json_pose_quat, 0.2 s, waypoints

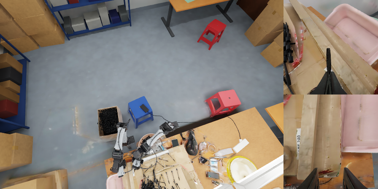R 250 -347 281, 51 -2 -86, -1 -100 2, 32. L 282 -232 270, 71 -54 -46, -60 -80 2, 2. Camera 236 -154 1726, -40 13 -90, 31 95 0
{"right": {"position": [0.250, -0.347, 0.281], "rotation": [0.011, 0.964, -0.004, 0.264], "gripper": 0.032}, "left": {"position": [0.282, -0.232, 0.270], "rotation": [0.173, 0.812, -0.265, 0.490], "gripper": 0.002}}

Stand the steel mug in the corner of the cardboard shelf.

{"right": {"position": [0.249, -0.351, 0.282], "rotation": [0.002, 0.960, 0.003, 0.281]}, "left": {"position": [0.283, -0.222, 0.248], "rotation": [0.152, 0.820, -0.261, 0.486], "gripper": 0.000}}
